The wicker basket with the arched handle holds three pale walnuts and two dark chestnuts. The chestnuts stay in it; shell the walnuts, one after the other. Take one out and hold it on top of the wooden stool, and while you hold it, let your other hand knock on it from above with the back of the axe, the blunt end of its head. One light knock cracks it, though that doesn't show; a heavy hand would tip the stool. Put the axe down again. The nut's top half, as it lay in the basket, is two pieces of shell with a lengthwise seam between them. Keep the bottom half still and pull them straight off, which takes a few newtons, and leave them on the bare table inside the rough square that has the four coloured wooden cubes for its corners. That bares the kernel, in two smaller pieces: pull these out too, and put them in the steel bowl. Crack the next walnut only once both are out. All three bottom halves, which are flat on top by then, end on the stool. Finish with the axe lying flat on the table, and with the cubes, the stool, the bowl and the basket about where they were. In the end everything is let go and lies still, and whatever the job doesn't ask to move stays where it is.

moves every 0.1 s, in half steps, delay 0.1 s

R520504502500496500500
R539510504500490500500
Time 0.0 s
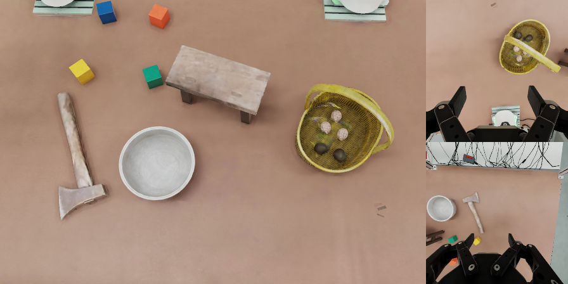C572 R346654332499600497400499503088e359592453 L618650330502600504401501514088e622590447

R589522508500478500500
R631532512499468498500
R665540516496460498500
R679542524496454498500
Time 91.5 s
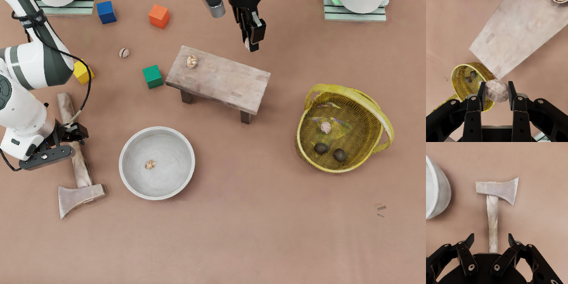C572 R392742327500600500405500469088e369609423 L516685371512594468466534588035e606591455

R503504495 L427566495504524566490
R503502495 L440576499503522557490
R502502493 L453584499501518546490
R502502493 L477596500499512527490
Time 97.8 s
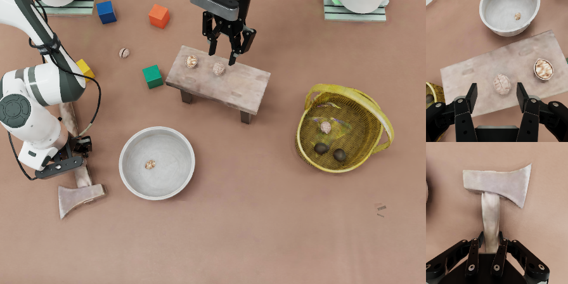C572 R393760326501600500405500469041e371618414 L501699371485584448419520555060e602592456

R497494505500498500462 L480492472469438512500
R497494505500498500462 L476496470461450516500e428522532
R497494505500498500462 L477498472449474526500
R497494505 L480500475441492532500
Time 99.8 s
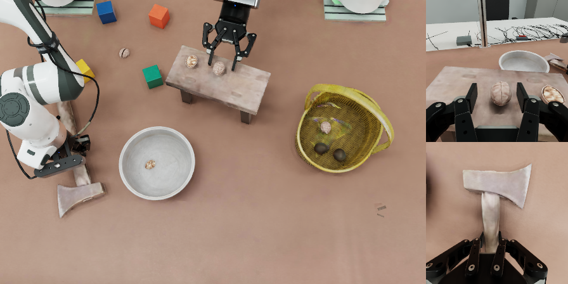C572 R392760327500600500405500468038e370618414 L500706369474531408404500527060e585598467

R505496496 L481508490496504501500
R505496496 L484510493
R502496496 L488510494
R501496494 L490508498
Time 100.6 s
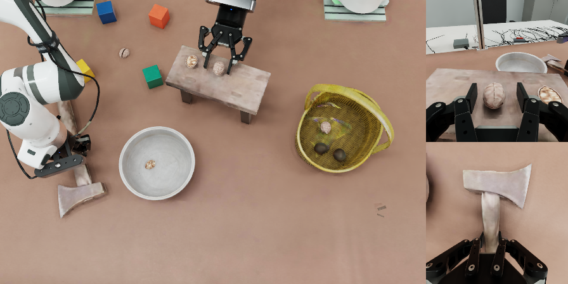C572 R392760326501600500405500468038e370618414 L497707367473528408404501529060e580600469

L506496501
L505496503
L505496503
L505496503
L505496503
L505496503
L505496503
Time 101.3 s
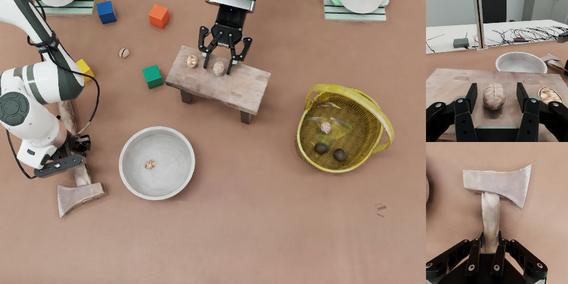C572 R392760326501600500405500468038e370617414 L497707367473529408404500529060e580600469

L505498503
L507500502
L507500502
L504502502
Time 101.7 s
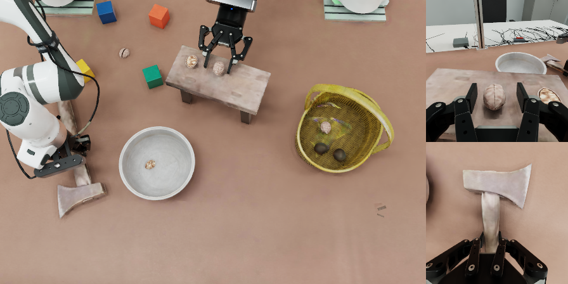C572 R392760326501600500405500468038e370617414 L497707367472529408404499529060e581600468

hold
hold
hold
hold
R502494499 L497498500499500498488
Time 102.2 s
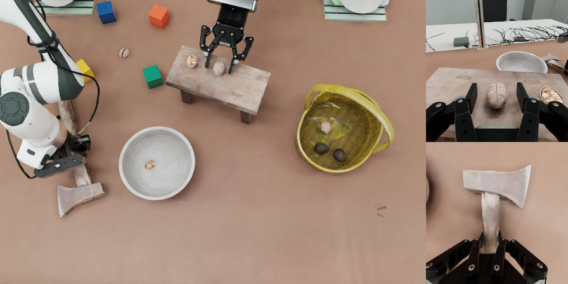C572 R392760326501600500405500468038e370617414 L498707368473530408404500529060e582599468

R502486499 L499498498499500498488
R502462499 L499500498500500500483
R501440502 L499500498498500501494
R508406509 L499500498498500501491
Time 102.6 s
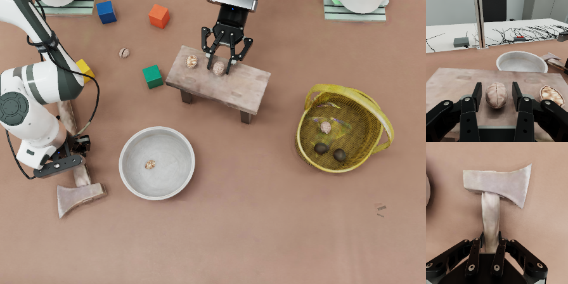C572 R392758326501600500405500468038e370617415 L498707368473530408404500529045e582599468

R515378516500500503490
R537358527492496506490 L499502498498500501494e501500492
R556350537484492513490 L499504498e500500490
R582354550470484524490 L499508498
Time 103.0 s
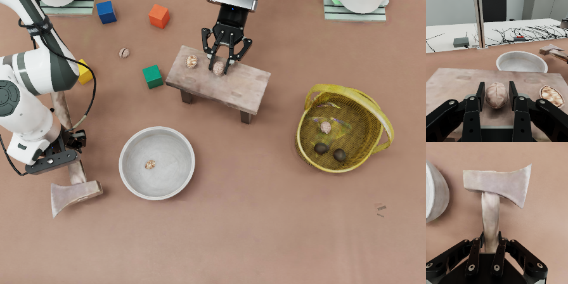C572 R396743325499600498405499468038e371610422 L498707368472529408404501529037e582599468

R594360562461478534490 L500510497
R603374566452470539490 L500510497
R607384562449464539490 L502510496
R597400553447456533490 L502510496
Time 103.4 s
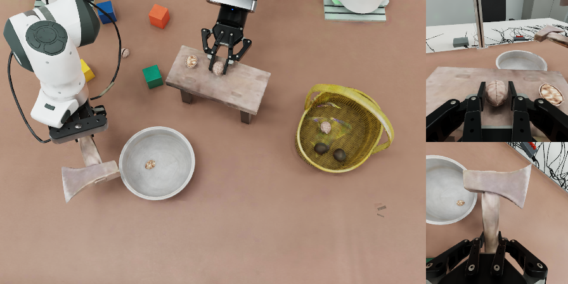C572 R412722331483596478412476460038e376600437 L498708368472530409404501529036e581600467

R585414542449450529490 L501508494
R569428531450442525490 L502508496e497502487
R563436526454436522490 L502508496e497502484
R561440528457432520490 L502508496
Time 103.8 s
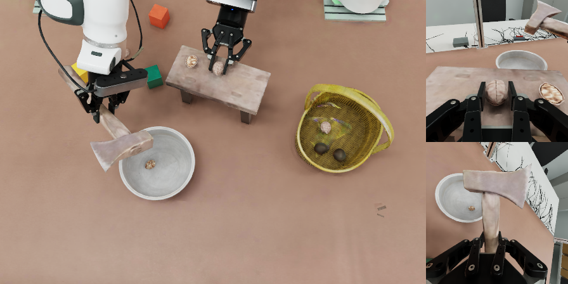C572 R427709337477583449429450451038e377595449 L498708368472529408404501529036e581600467

R564440531458432521490 L502504496
R566436534458432521490
R569434537459430523490
R574430540458432524490 L500500500503500500464
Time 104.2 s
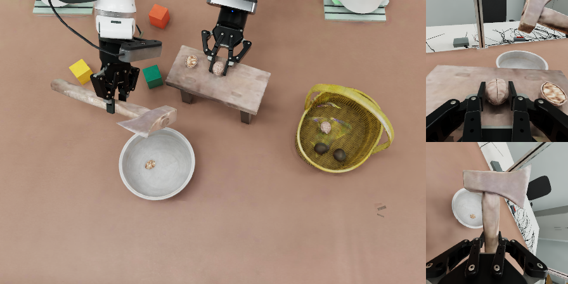C572 R437702339490567426453431445038e375593455 L498709367472529408404500529036e581600466

R575428542456434525490 L500500500502500499464
R579422544452438526490 L501502502502500499466
R582416544449440526490 L501504504502500499468
R583406546443446528490 L501504504502500499468
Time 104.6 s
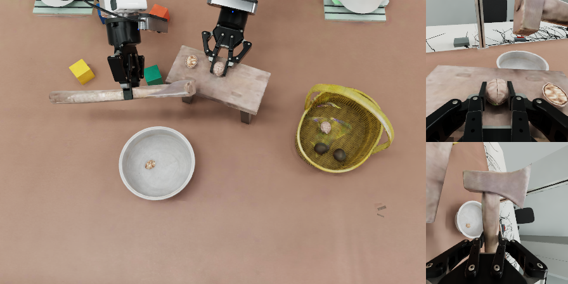C572 R448694343510549413480416450038e374591460 L498709367473529408404500528032e581600465

R583400546437448528490 L501504504502500499468e506496488
R582402547439454526490 L501504504e507496487
R581408545442458524490 L501504504
R570426539452466521490 L501504504
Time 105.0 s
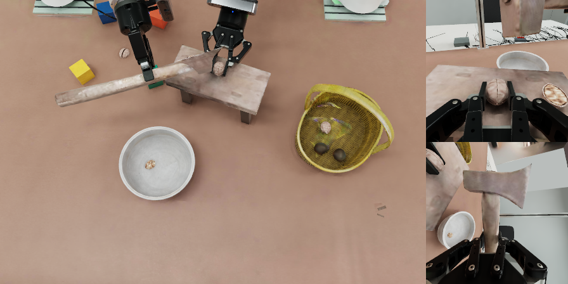C572 R461682348528526407502404474038e373590463 L498709367473529408404499528032e581600464

R562440532461472516490 L501504504
R545458523475482510490 L501504504
R531472516482488507490 L501504504
R518482509488494507490 L501504504
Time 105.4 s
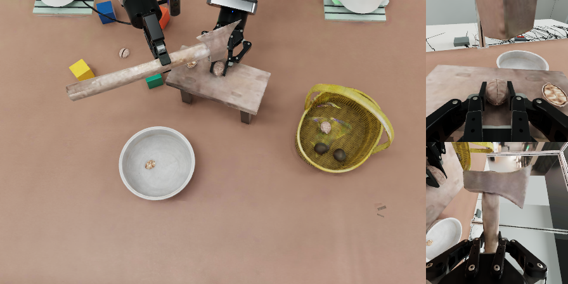C572 R470675352537513408509401490038e374590465 L498709367473529408404500528032e582599464

R512486506489494506490 L501504504
R508488504491496508490 L503504503
R508490504491496508490 L503504503
R508490504492496506490 L503504503
R508490504492496506490 L503504503
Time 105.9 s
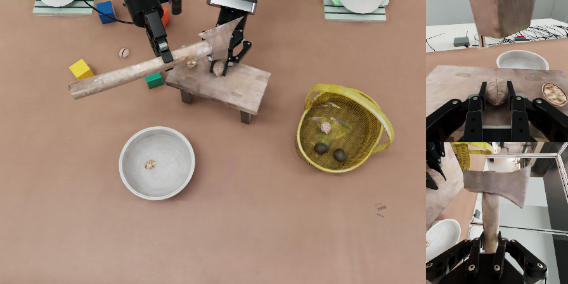C572 R471675352538512408510401491038e374590465 L498709367473529408404500528032e582599464

R505492503494496505490 L503504503
R504494502495496504490 L503504503
L503504503
L503504503
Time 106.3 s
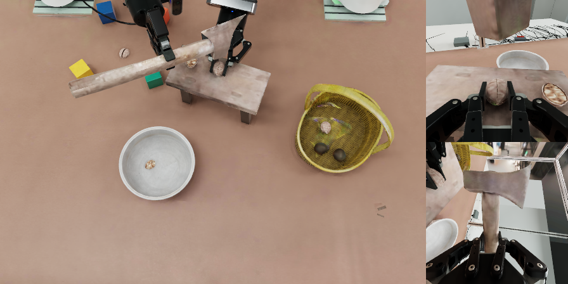C572 R472674353540510409512401494038e374590465 L498709367473529408404500528032e582599464

L503504503
L503504503
R500512500 L503504503
R503524497 L503504503
R503620497 L503504503
R506716498 L503504503
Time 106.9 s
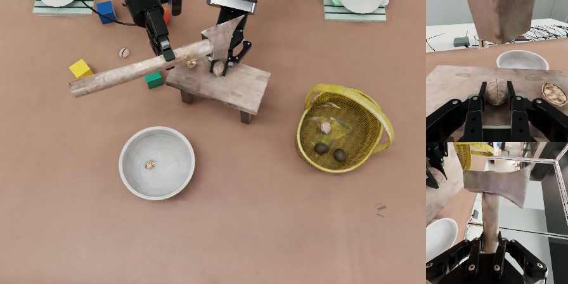C572 R472674353540509409513401496038e375591464 L498709367473529408404501528032e582599464

R509620498 L503504503
R513492497506500498490 L503504503
R516402495506500498490 L503504503
R511364501 L503504503
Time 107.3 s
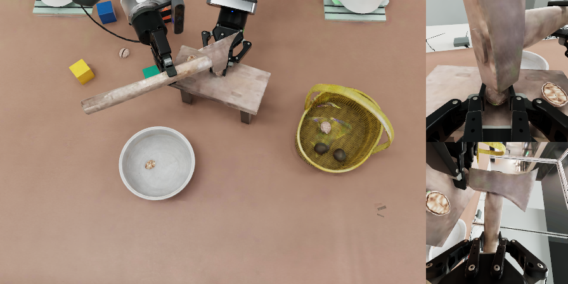C572 R472689352540508409513401497039e382594457 L498709367473529408404501529032e582599464

R495390504 L503504503
R484440503506504498490 L503504503
R482484499508504501490 L503504503
R482514497510506502490 L503504503
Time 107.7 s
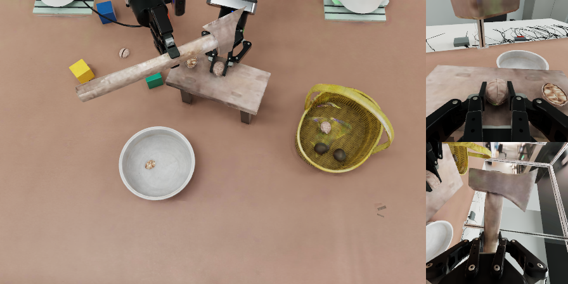C572 R475671353542506409512401499039e375591464 L498709367473529408404501529032e582599464

R483522495510506502490 L503504503
R486518496508506501490 L503504503
R491510495507504499490 L503504503
R496504495 L503504503
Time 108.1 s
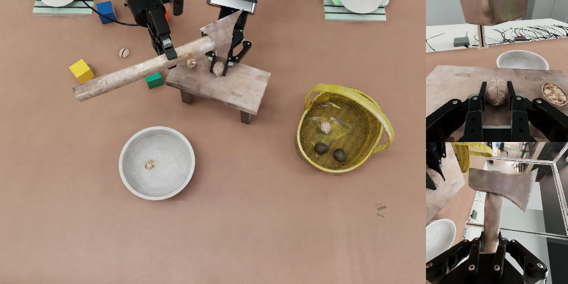C572 R473673353540508409513401496039e375590465 L498709367473529408404501529032e582599464

L503504503
R503496497 L503504503
R506494498 L503504503
R507494499 L503504503
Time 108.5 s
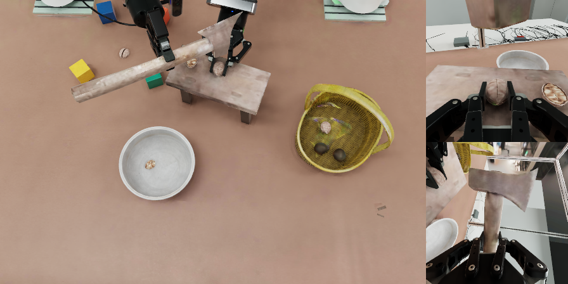C572 R472674353539510409512401495039e375590465 L498709367473529408404501529032e582599464

R499500498506502498490 L503504503
R491506495509506495490 L503504503
R471520490521516491490 L503504503
R453532487530524486490 L503504503
R435546483543534480490 L503504503
